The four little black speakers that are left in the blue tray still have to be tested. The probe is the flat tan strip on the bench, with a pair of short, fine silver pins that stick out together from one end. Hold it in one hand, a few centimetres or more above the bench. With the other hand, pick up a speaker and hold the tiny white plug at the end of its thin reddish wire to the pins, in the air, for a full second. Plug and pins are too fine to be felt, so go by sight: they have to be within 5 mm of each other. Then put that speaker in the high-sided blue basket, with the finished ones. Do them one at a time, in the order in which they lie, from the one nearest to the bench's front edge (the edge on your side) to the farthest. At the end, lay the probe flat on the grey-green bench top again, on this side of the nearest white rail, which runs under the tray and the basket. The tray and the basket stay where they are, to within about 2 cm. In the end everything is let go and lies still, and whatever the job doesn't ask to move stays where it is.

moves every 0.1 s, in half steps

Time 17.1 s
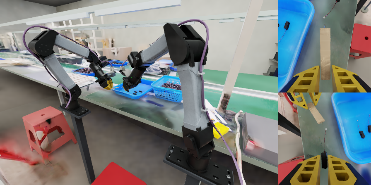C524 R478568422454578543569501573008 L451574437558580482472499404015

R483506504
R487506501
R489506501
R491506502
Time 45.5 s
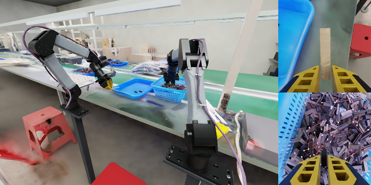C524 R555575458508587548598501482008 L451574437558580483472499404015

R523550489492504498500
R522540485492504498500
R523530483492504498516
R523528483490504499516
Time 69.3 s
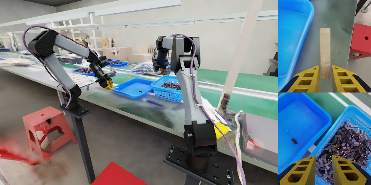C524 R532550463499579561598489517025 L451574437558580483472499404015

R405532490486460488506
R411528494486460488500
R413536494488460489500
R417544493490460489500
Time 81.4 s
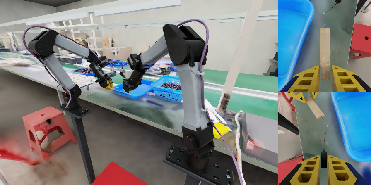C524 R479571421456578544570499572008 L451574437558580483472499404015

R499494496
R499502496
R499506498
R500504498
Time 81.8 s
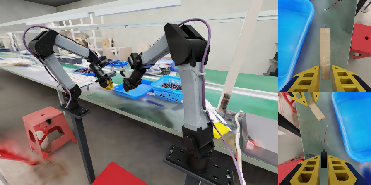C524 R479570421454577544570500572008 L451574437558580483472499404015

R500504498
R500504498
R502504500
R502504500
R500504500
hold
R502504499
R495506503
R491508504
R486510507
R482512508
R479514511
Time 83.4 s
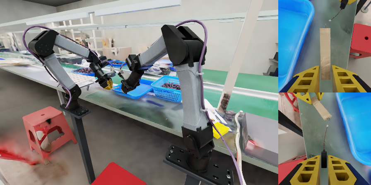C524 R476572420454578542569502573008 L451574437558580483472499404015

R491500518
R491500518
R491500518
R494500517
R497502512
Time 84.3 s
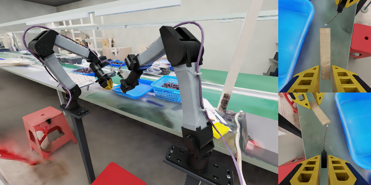C524 R475572422454577543569501572008 L451574437558580483472499404015

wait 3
R501498502
R503496505
R503496503
R504498501
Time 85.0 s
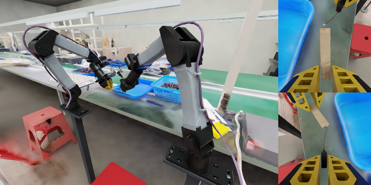C524 R474571423454577544569500572008 L451574437558580483472499404015

R506502500
R507504498
R507504498
R507504498
R507504498
R505504497
R505504497
R503504497
R503504497
R503504497
R503502497
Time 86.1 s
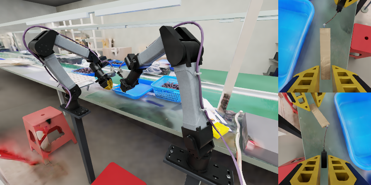C524 R474571423454577544569501572008 L451574437558580483472499404015

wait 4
R502502499
R504504499
R504504499
R504504499
R504504499
R504504499
R504504499
R504504499
R504504499
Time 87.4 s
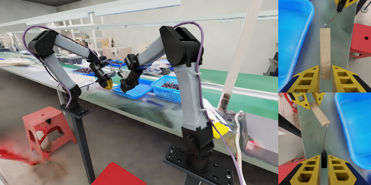C524 R475572422454578543569501572008 L451574437558580483472499404015

R502502499
R501498502
R501496504
R499494504
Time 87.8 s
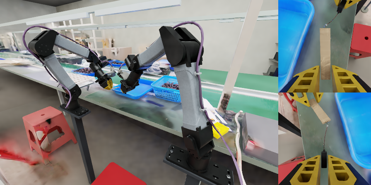C524 R475573422454578543569501572008 L451574437558580483472499404015

R499494504
R500496502
hold
hold
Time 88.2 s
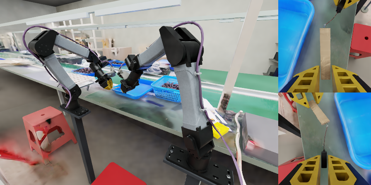C524 R475572422454578543569500572008 L451574437558580483472499404015

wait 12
R505490495
R512482493
R534464490
R551444486500502500500
R571440489497508497500
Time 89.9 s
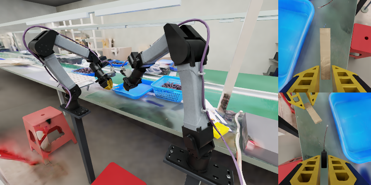C524 R481567423455576546571499570008 L451574437558580483472499404015

R576448493493514496500
R578464493489520495500
R581474500485524494500
R582472509487528495500
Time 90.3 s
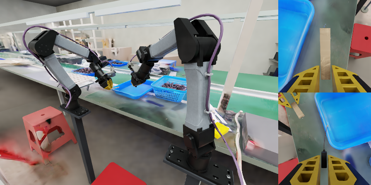C524 R493562424461579548577500564008 L451574437558580483472499404015

R584464517489532495500
R584458526493536496500
R583456530493538496500
R578460526492538498500
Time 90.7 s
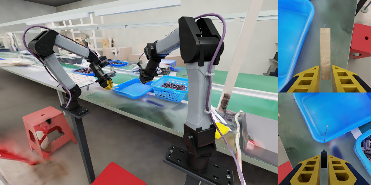C524 R506558429470581551586500550008 L451574437558580483472499404015

R579466529490538498500
R581478529488540497500
R574488525486538497500
R576500528484540496500
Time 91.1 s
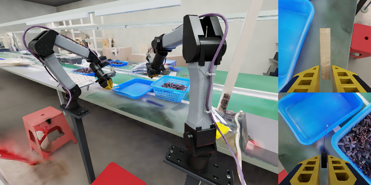C524 R519551434480580556594500534008 L451574437558580483472499404015

R577512528480540497500
R574516527480538497500
R579516530480540497500 L500504500500500502490
R579520530480540497500 L502510500501500504490
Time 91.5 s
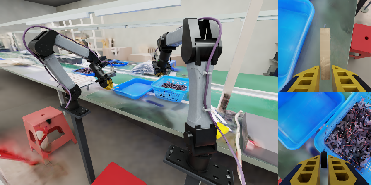C524 R530550440490583555598500517008 L451574437558580483472499404015

R576522532482538497500 L502514500500500506490
R576538532482538499500 L503530503504500516490
R574550533480538499500 L503544505507498522490
R574556535482538499500 L504554509510498527490
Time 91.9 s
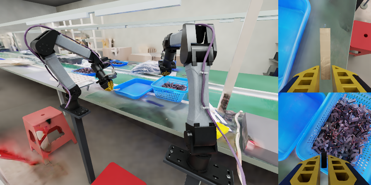C524 R542553447499585553600501501008 L452577436553583482470498405015

R563570537482536499500 L501560513511496532490
R552582532484534500500 L498564514514494535490
R543588534485532500500 L496566516516494535490
R529568524488524499500 L496548517514492526490
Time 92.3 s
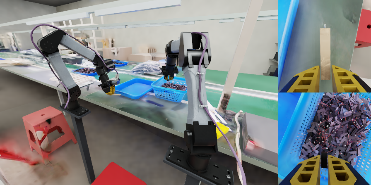C524 R550563451506588546599501487008 L452585435539591484468497405015

R524566529494518499500 L493548519512492519490
R520568534498512500500 L494552517511492515490
R518564536500508498500 L495550513509494513490
R515574531498508500500 L498544510508496510490
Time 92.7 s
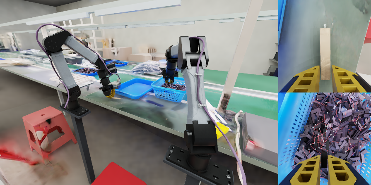C524 R552570455507588546599501483008 L452591436533593487470497405015

R512578526496506499500 L499534512507496506490
R507572520496506499500 L499530512507496504490
R505572514494506499500 L498530510505496503490
R505560505492506498500 L498524508505498503490
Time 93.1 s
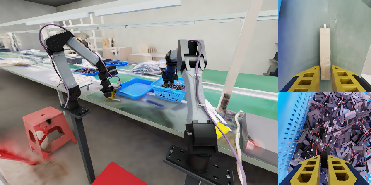C524 R553575459507588548598501483008 L452594436533594488471498404015

R504550501492506498500 L498518508505498503490
R504542499492506498516 L498514508505498503490
R504540499492506498516 L495512505503498505490
R505526497494506499511 L495514503503498505490
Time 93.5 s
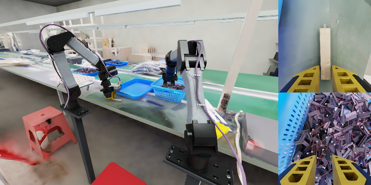C524 R553576459508587548598501482023 L452594437533594489471499404015

R505514497496506499500 L493514502503498505490
R504482499502504499500 L495512503503498505514
R502454499508504500500 L497506503501498502513
R502428490506504500500 L499502504502498500519
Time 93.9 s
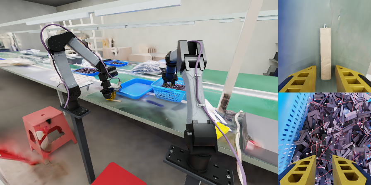C524 R553576459508587548598501482023 L452596437531594490472499404029

R503400482506504500500 L500500502502500500509
R503392480506504500500 L500498500500500500505
R501380463504504499520 L498494500
R502384445502504499520 L498488500
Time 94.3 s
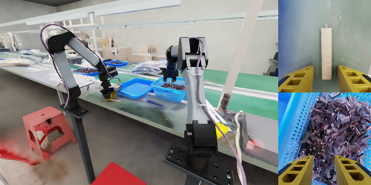C524 R553566457508586550598501482037 L452596437531594490472499404035

R501394430499504498511 L498484500
R499406421496504499517 L498462500500500500505
R498424413492504498517 L498440500500500500505
R498456421490504499514 L494416499500500498516
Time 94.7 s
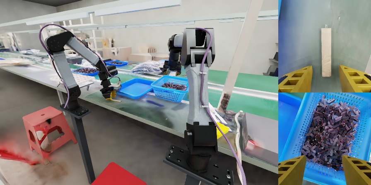C524 R553552449508585552598501482060 L452593438531595491472500404042

R497478437488504499506 L491410494500500498513
R497488454490502499500 L485418488498500501507
R498492467492502498500 L479440484
R497490470494502499500 L477452484495500505509
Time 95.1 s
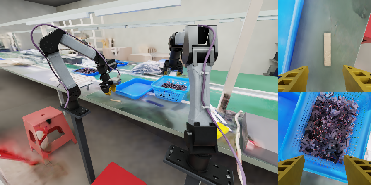C524 R553552445509587549598501481065 L452583438532594492472501404054

R498482475 L479456484497500503509
R498480477 L483454487498502501506
R498480477 L485452492
R498480477 L487456493
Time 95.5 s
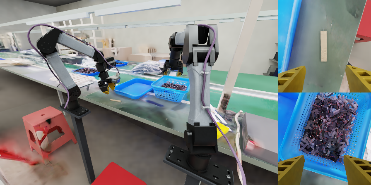C524 R553551444509587548598500481065 L450580436531595491472500404062

R497484481 L487462493
R497490487 L487462493
R500502494 L487460493
R499506498 L489460495
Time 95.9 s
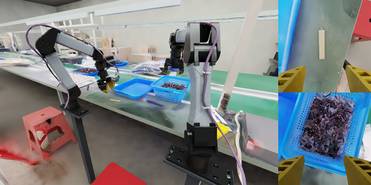C524 R554549441510587548598500480065 L449577435530595490472499404062

R498506501 L490466498
R497506503 L492470498
R499504504 L494474499
R499504504 L494474499
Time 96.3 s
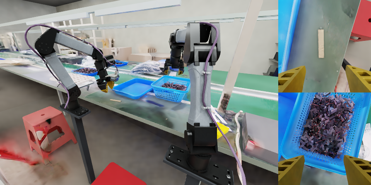C524 R554549441510587548598500480065 L448577435530595490472498404062

R499504504 L496474499
R499504504 L496474499
R499504504 L498478500
R499504504 L497488497
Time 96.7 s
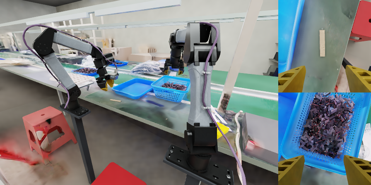C524 R554549441510587548598500480065 L448574436531595491472500404062

R497504503 L499496496
R499504504
R499504504
R499504504
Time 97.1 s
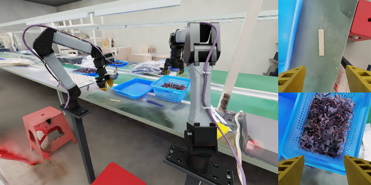C524 R554549441510587548598500480065 L448573435531595490471500404062

R499504504
R499504504
R499504504
R499504504
R499504504
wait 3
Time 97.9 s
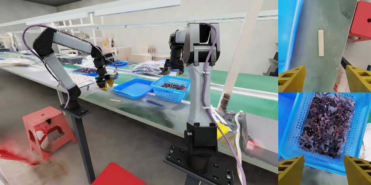C524 R554550441510588547598500480065 L448573435531595490471499404062

R498496501
R498496501
R500496502
R500496502
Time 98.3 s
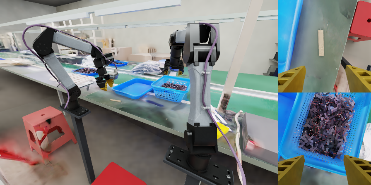C524 R554550441510588547598500480065 L448573435531595490471499404062

done
